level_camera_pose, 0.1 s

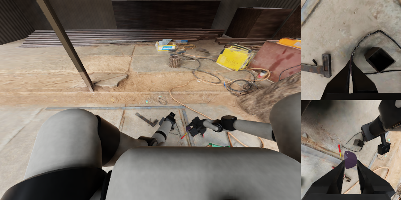R 281 628 332, -43 87 23, -49 -44 75, 32. L 127 750 421, 3 92 39, 80 21 -56, 3. Base. Camera 776, 0 72 70, 100 0 0
R570657333457587523451456575032 L532688355503592539580521444003 B500500500

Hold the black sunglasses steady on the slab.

R570657333457587523451456575020 L533684358504591541580522444000
